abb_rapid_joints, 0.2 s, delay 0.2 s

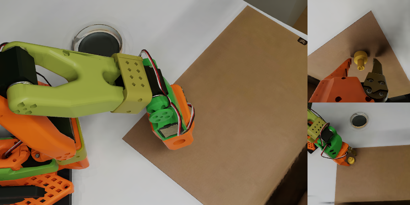R joints -11 -19 55 37 91, 171 38 19, 26 5 -96, -17 98 0, 38. Camera 119 -178 536, 3 45 -89, 100 -8 -1
MoveAbsJ [-11.1,-18.8,55.3,37.5,91.2], vmax, fine, tool0;
g_MoveTo 37.8;

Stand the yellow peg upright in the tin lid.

MoveAbsJ [-12.0,-17.6,55.8,36.0,91.6], vmax, fine, tool0;
g_MoveTo 0.0;
